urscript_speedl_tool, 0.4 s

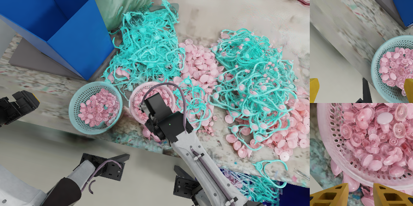R 3 615 102, -20 96 21, 76 2 65, 25. L -434 442 107, -24 89 39, 83 -1 55, 94. Camera 752, 0 96 28, 100 0 0

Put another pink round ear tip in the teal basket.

speedl(in_tool([-0.112, 0.093, -0.034, -0.04, -0.08, 0.06]), a=5) # right
rq_move(187) # right
speedl(in_tool([0.000, 0.000, 0.000, 0.00, 0.00, 0.00]), a=5) # left
rq_move(0) # left
